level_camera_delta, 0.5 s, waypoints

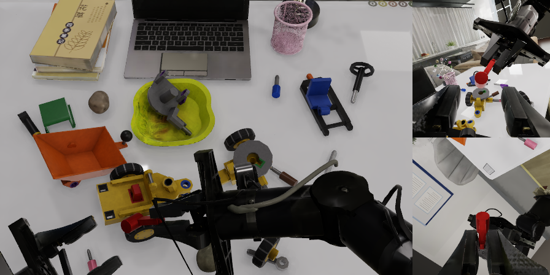R -53 494 212, -95 32 7, 17 66 -74, 7. L -134 510 184, 81 -8 58, 57 31 -76, 42. Camera 726, 0 83 56, 100 0 0

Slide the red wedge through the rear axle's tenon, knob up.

R499497500498501502493 L528490520500499498499
